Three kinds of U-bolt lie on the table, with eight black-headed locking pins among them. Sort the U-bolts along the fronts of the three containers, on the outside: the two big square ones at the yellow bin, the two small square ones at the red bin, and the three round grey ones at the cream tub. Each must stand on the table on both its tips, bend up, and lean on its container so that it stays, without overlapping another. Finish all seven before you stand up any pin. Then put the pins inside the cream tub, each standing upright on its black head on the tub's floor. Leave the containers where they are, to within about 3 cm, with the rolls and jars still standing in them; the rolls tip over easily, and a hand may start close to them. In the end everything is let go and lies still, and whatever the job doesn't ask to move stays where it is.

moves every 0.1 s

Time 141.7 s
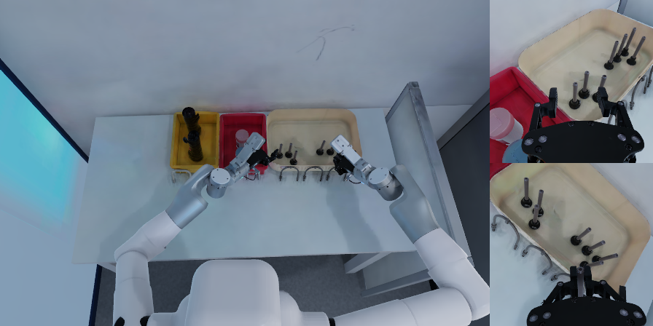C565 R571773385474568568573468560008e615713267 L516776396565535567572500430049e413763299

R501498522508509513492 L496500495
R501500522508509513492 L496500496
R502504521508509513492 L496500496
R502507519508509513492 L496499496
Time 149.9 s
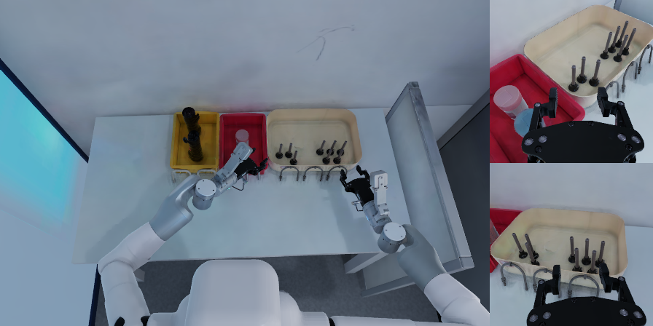C565 R581772371477527593597500524049e618712244 L506773386565535567572500430049e402764292

hold
hold
hold
hold
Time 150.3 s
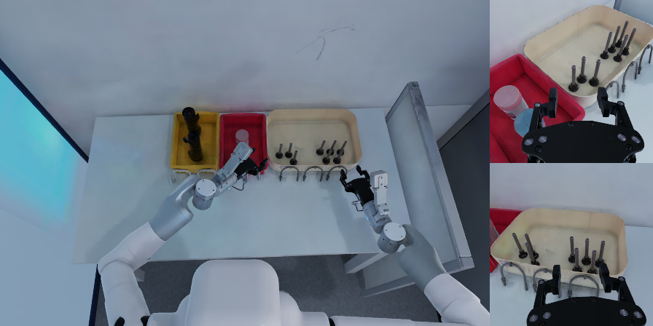C565 R581772371477527593597500524049e618712244 L506773386565535567572500430049e402764292

done
